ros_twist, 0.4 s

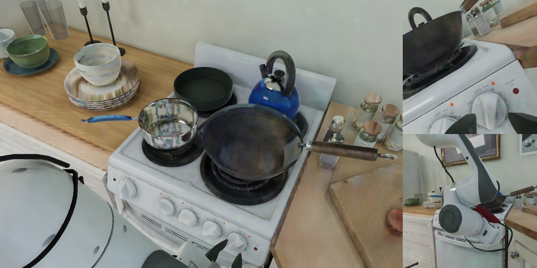R 482 -248 111, 92 3 -38, -16 -88 -45, 40. Camera 164 -352 861, 60 35 -72, 50 -87 -1

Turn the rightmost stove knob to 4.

twist: {linear: {x: -0.100, y: -0.002, z: 0.040}, angular: {x: -0.01, y: 0.00, z: -0.01}}
gripper: {position: 0.080}
